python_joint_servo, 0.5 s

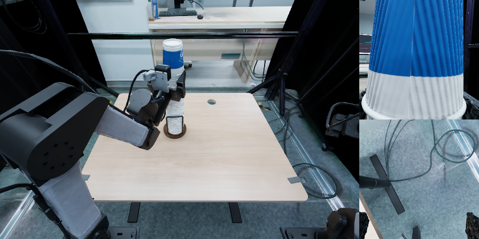R joints -28 69 54 -46 0 -1, 261 -451 151, 42 -23 -88, -48 -88 1, 93. L joints -26 103 42 83 -4 1, 431 109 289, 86 -35 37, -39 -92 2, 74. Camera -52 85 547, 70 1 -71, 0 -100 -1
right.servo_j([-0.495, 1.208, 0.944, -0.798, -0.002, -0.011])
right.gripper.move(0.093)
left.servo_j([-0.459, 1.792, 0.735, 1.442, -0.070, 0.012])
left.gripper.move(0.074)

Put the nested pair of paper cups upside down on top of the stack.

right.gripper.move(0.094)
left.servo_j([-0.460, 1.781, 0.734, 1.413, -0.072, 0.011])
left.gripper.move(0.071)
